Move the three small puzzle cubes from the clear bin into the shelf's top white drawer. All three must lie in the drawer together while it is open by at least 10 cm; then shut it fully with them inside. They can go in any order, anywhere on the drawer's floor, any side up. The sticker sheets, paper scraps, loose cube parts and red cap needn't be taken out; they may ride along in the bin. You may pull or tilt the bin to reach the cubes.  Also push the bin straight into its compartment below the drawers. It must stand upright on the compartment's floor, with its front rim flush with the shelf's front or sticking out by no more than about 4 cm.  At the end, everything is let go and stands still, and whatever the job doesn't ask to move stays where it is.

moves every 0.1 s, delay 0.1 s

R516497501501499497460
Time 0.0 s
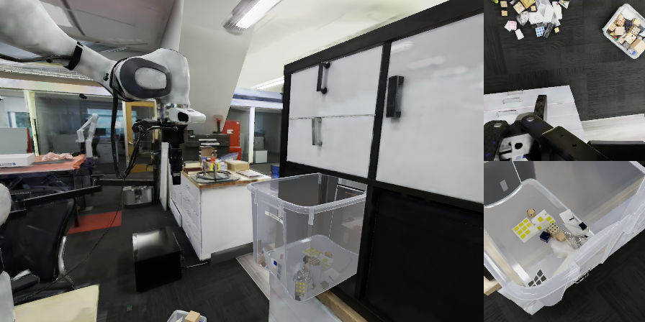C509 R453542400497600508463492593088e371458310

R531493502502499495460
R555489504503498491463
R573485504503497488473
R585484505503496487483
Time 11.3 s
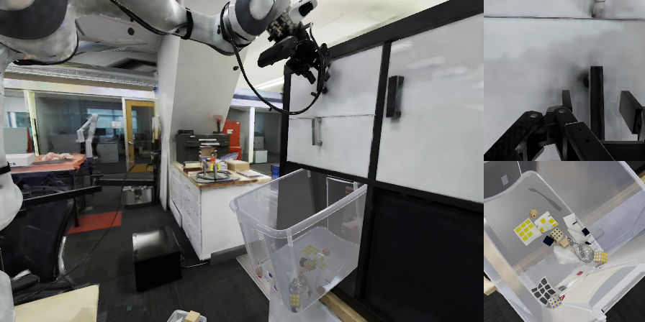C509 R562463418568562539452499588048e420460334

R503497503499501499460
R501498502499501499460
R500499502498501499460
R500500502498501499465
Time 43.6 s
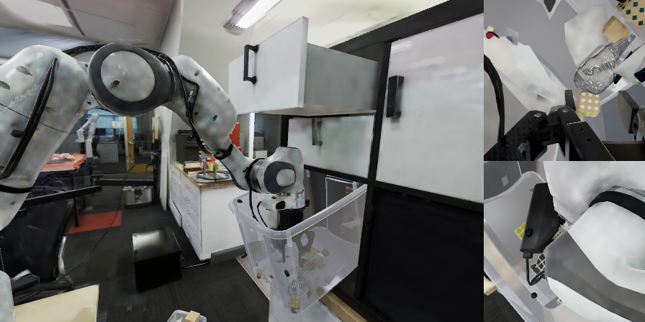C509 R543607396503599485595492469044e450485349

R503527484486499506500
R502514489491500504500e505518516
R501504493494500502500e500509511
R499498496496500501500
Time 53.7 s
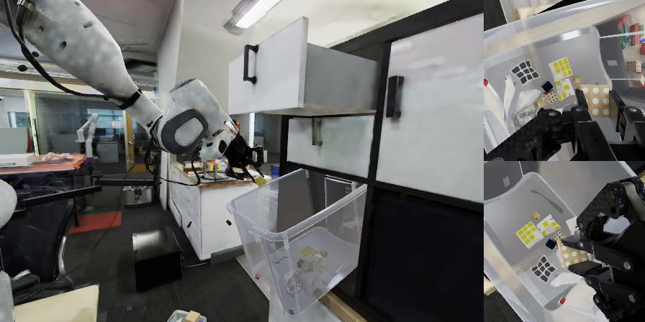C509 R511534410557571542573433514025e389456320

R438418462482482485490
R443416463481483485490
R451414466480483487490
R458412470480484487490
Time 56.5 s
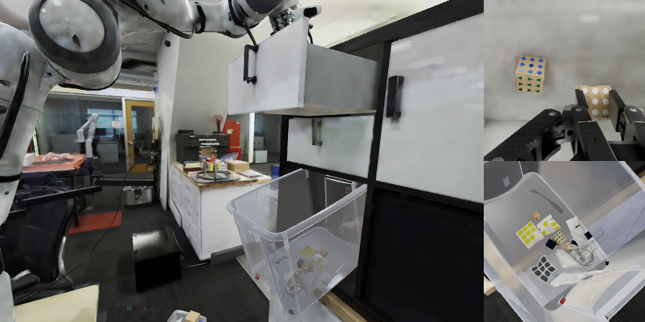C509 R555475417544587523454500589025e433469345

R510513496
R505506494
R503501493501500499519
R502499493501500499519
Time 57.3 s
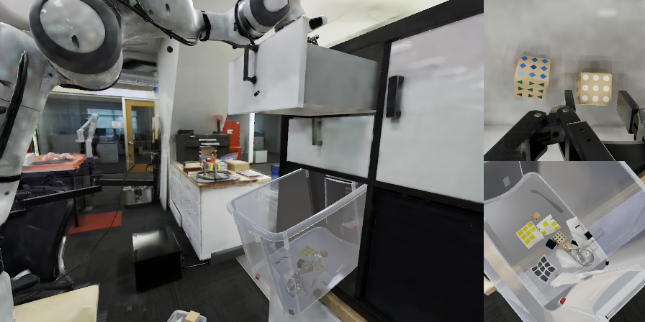C509 R558478416545586524453500588044e433469344

R498500497
R498500499
hold
hold
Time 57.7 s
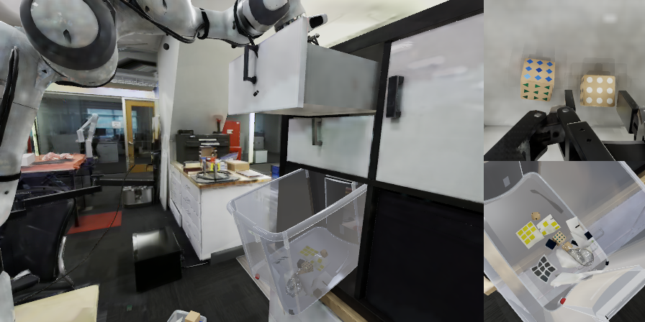C509 R557478416545586525452500588044e432468343

hold
hold
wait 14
R496487498499500500500
R491474495498499500500
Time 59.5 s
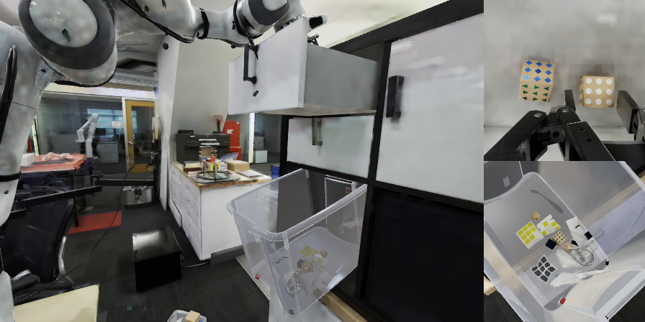C509 R557477416545586525452500588044e432468343

R481461489
R473452484496499501500
R461445477497501500500
R451440472497502499500
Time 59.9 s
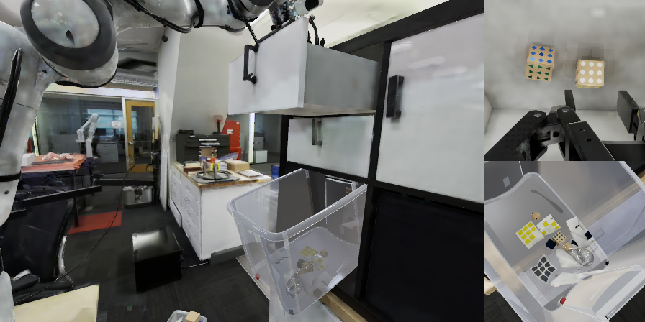C509 R552464413546585525452501588044e430467342

R439441467499504498500
R427443463500506499500
R416453460502509499500
R408464457503511500500
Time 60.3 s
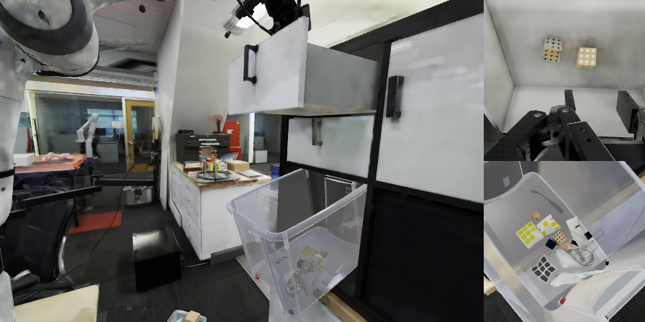C509 R537443404552582524455502589044e421462336

R404484456504512501500
R403500455505512501500
R410521458506512501500
R418536462507512500500
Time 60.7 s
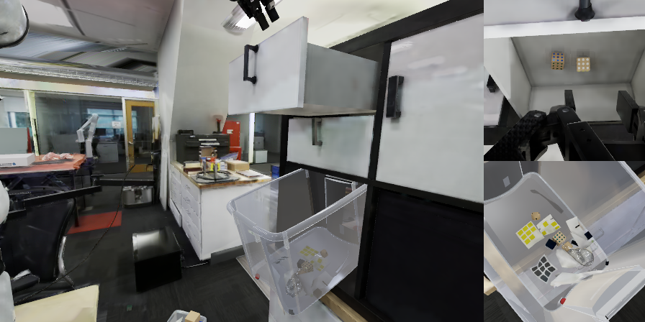C509 R513433392555580523464498593044e399456323

R432556470508512500500
R443570476509512500500
R458585483510511500500
R469595487510512500500
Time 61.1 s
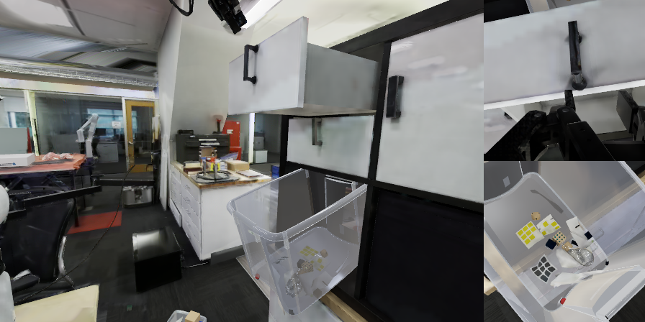C509 R497445387558578525473489596044e379457308

R482604491511512500500
R490610494512513500500
R499611497513513500500
R504610498514514501500
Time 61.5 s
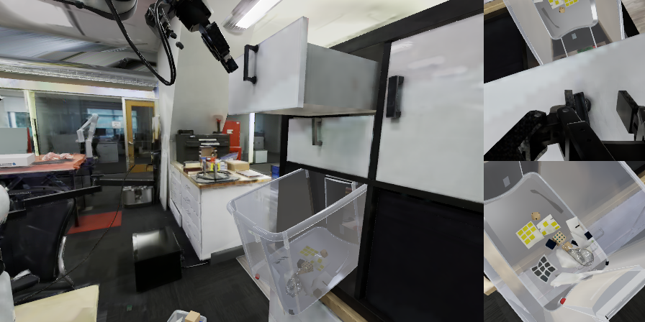C509 R496473387560575528482478596044e367461300

R510607501515514502500
R515603504515514503500
R522598508516515504500e509491526
R529595513517516506500e526484537
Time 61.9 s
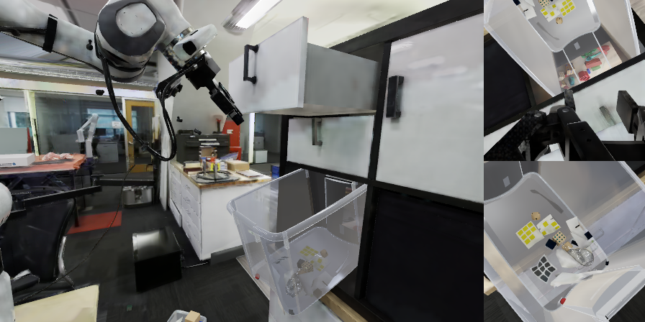C509 R502502389562572532494464593044e367461302

R538592518518518509500
R545590522519519511500
R551587525519520513500
R555585528519521514500
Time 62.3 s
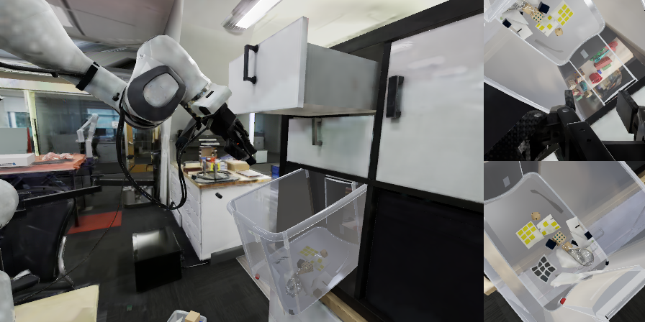C509 R514527394562570534512449585044e380457314

R558582531519522516500
R560580533519523517500
R561580534517524518500
R561581534516524519500
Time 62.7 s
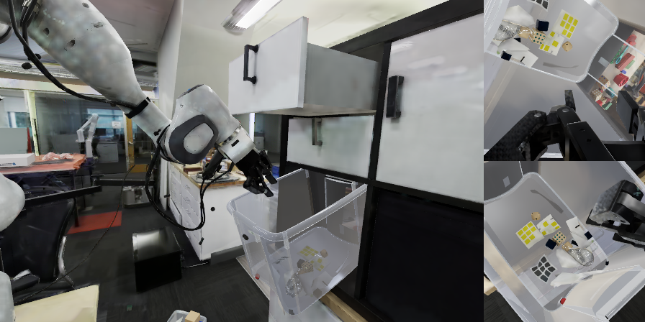C509 R529550401558574533537439570044e406457328

R557582532511524521500
R554583531507523522500
R546584528500520524500
R541582526495517525500
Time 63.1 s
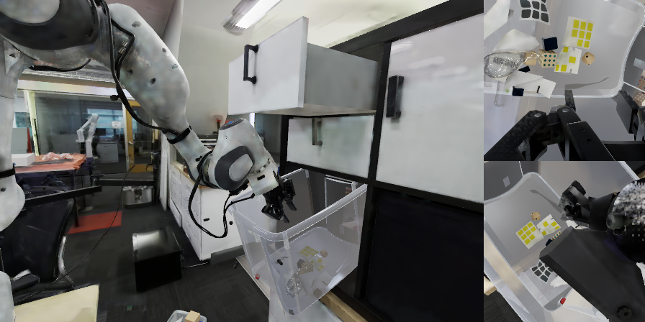C509 R544575408548583528563445555044e430466338

R534576520492513523500
R530570516490510521500
R523560512491507517500
R519552510491505515500
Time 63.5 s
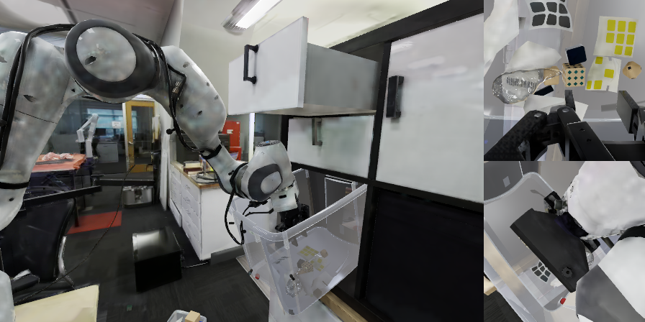C509 R553596411532593516577465554044e445479346

R513539508493504511500
R509530506495503509500
R503518505497502507500
R499509504498502505500
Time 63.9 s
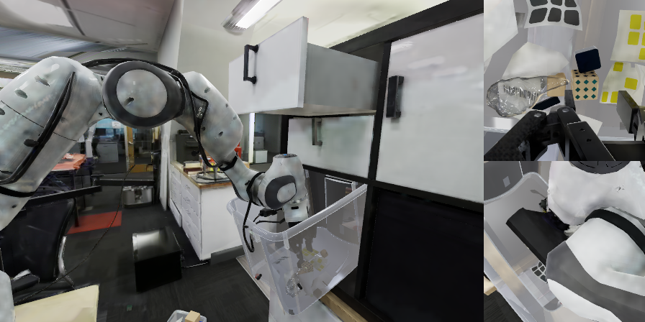C509 R558606412525596510580474554044e453488350

R496503504498502504500
R494500503499502503500
R493500503499502503500
R492501502499502503500
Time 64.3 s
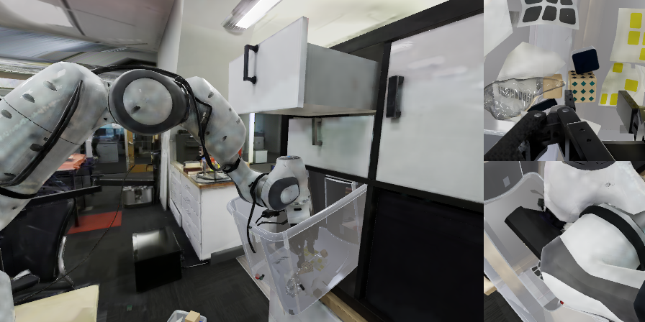C509 R558607412524597509580475554044e454490351

R494501501499501503500
R496501501
hold
hold
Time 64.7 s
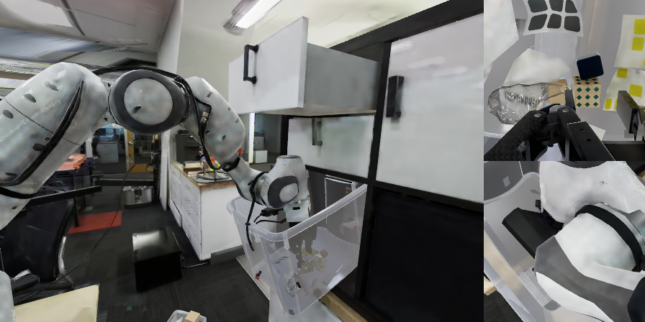C509 R557607413521597508581477554044e453490351

hold
hold
hold
hold
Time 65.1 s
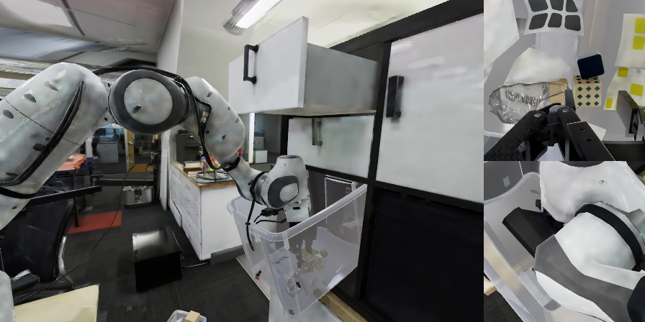C509 R557607413521597508582478553044e454491352

hold
R503508499499500502500
R505517499497499504500
R508522499496499505500
R511525500496498505500
R512522500497497504500
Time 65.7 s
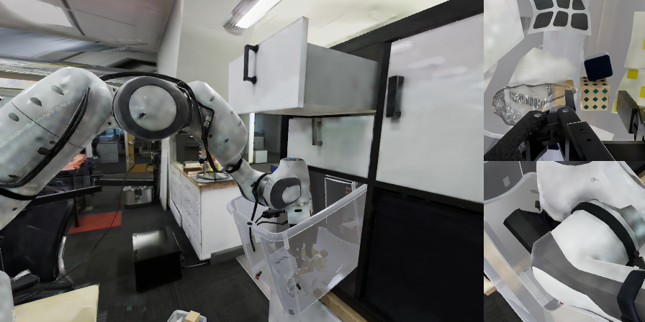C509 R557612412516599505583484554044e456494353

R512518501498497503500
R509511501
R507505501
R505501500
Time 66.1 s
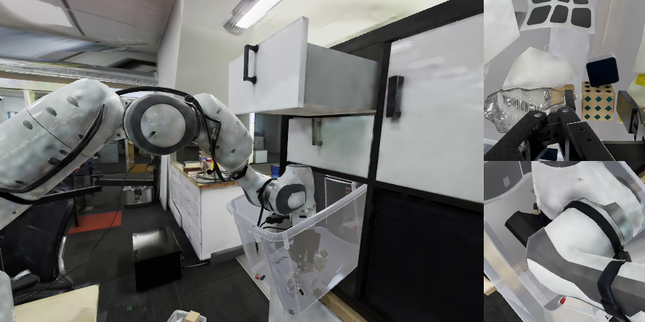C509 R559617412514599503582487555044e458499354

R504499500
R503499499500499500460
R502500499500499500460
R502501499500499500460
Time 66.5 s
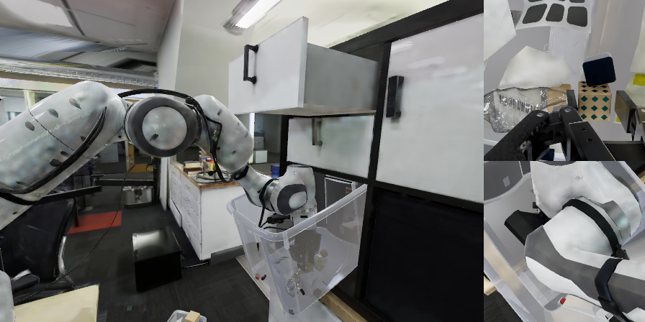C509 R560616412514599503582487555031e459500354

R501502499500499500469
R501501499500500500473
R501501499500500500473
R493494498500499500473
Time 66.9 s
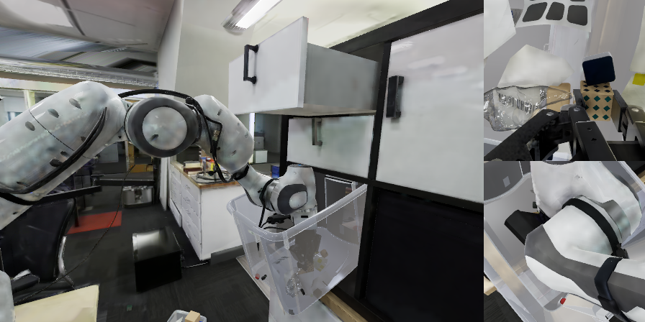C509 R560616412514599503582487556028e458500354

R486486498500498501490
R472473495500495502490
R458459493499493502490
R445448489499491503490
R437442485499490504490
